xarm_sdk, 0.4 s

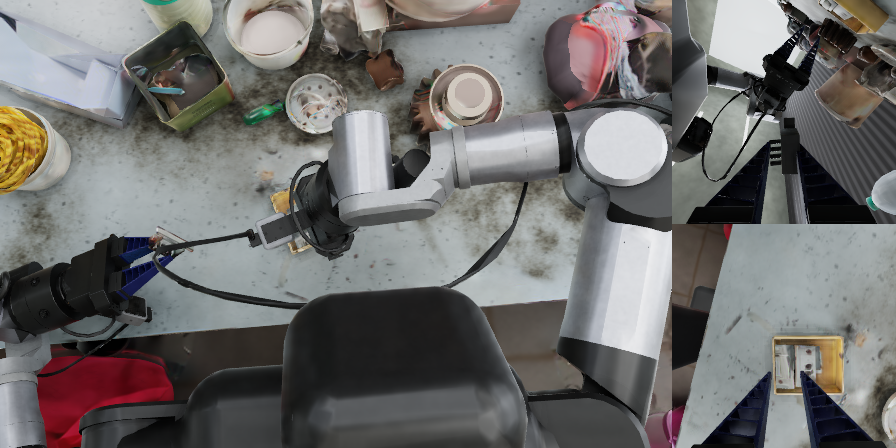R 275 44 80, -11 33 -94, 95 32 1, 34. L 244 242 178, 24 -95 19, 85 12 -51, 30. Camera 136 12 1024, 15 -1 -99, -7 -100 0
right.set_servo_cartesian([275.2, 44.5, 80.4, 179.7, -20.2, 109.0])
right.set_gripper_position(279)
left.set_servo_cartesian([244.0, 242.0, 177.6, -69.8, 57.0, -148.4])
left.set_gripper_position(250)

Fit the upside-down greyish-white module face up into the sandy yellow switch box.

right.set_servo_cartesian([272.7, 55.4, 85.0, 181.2, -22.3, 107.3])
right.set_gripper_position(272)
left.set_servo_cartesian([243.6, 241.2, 177.8, -69.2, 57.1, -148.0])
left.set_gripper_position(0)
